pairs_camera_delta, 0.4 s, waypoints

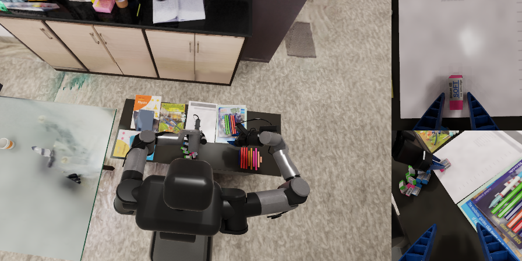R 226 52 1136, -60 3 80, 59 -66 47, 54. L 4 33 1277, 3 -11 99, 99 11 -2, 29. Camera 1266, 1 -30 -95

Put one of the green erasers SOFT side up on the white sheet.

R: position x=+0 y=+0 z=+0 rotation rx=+0.1 ry=+0.0 rz=+0.0 grip=+1 | L: position x=-20 y=+60 z=-54 rotation rx=-1.7 ry=+0.6 rz=-12.0 grip=+3
